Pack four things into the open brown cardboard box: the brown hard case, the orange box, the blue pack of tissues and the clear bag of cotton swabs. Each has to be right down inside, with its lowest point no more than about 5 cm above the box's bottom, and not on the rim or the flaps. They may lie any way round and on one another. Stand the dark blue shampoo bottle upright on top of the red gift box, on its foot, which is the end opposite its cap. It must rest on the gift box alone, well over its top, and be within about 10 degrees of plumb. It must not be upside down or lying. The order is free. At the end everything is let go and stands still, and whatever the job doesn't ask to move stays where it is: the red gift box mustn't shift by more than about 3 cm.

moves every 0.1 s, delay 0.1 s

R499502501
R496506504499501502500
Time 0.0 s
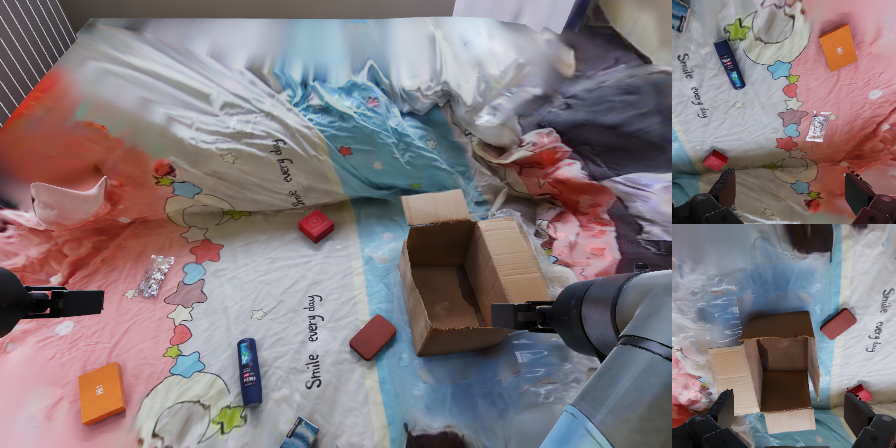C551 R565627315501589546400500501088 L415622318502587550400501503087

R491513508498502504500
R485521511496503507500
R478529514494504508500
R472536516492505510500
R465542517491506510500
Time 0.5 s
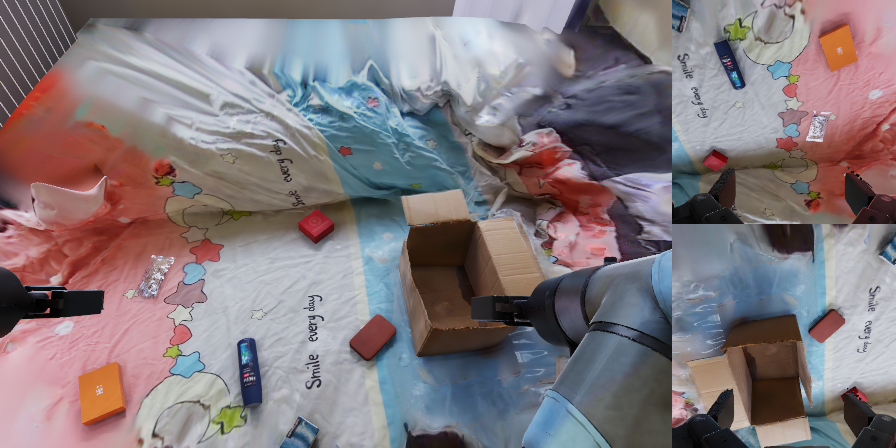C551 R558636320494591540401490506088 L415622318502587550400501503087

R459547516490506510500
R451552513488507510500
R446556509486508509500
R441559504485509508500
R438561499485508506500
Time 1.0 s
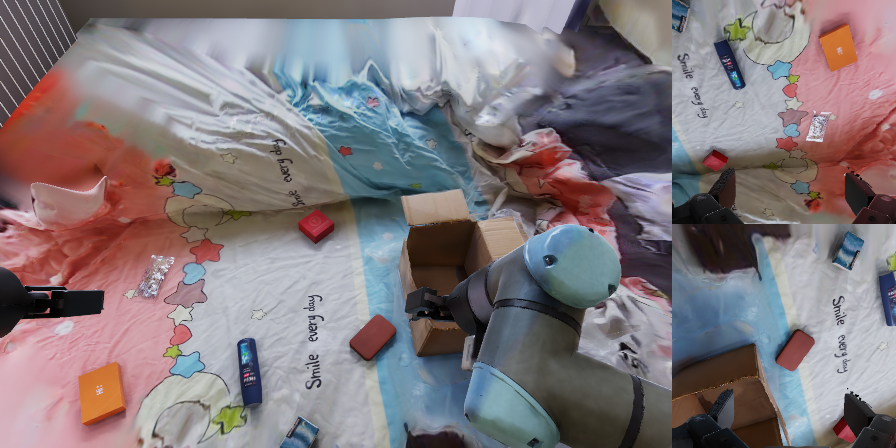C551 R536660326483596524405478521088 L415622318502587550400501503087

R436562492485509504500
R435562485484509502500
R436561478484509500500
R439559472485508499500
R444556467487508497500
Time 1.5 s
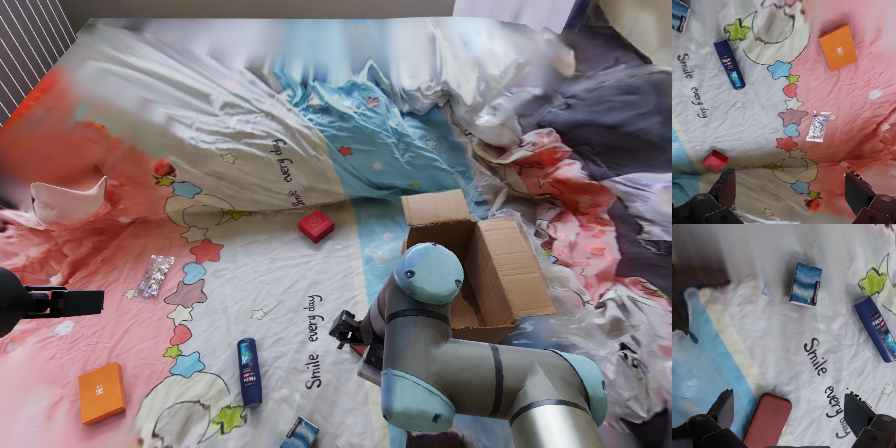C551 R508687319481598503410481539088 L415622318502587550400501503087

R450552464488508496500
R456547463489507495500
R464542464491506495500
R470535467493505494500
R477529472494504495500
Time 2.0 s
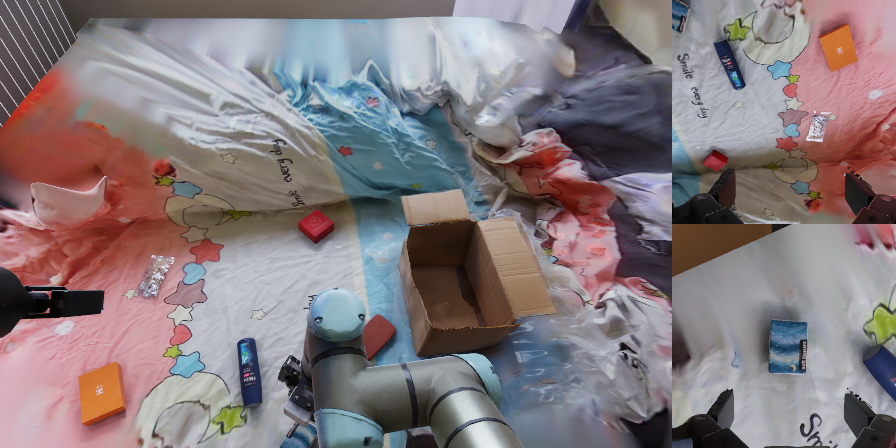C551 R488708304487599489414495550088 L415622318502587550400501503087

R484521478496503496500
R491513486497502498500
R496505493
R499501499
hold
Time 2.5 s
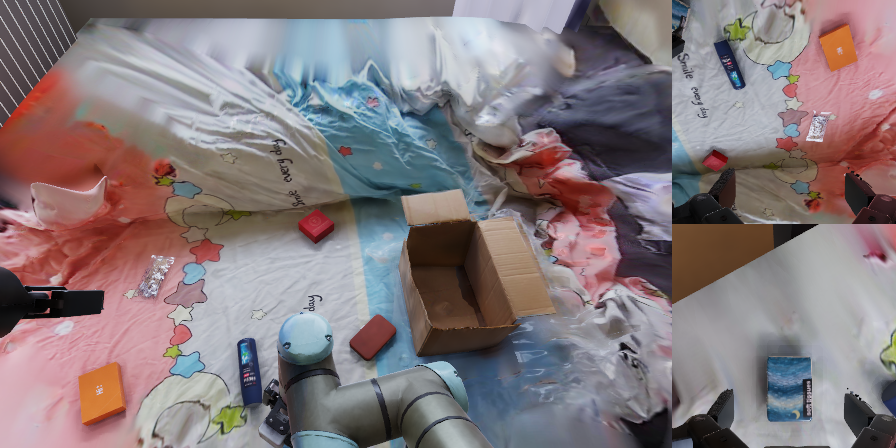C551 R484713298491598485415500553088 L415622318502587550400501503087

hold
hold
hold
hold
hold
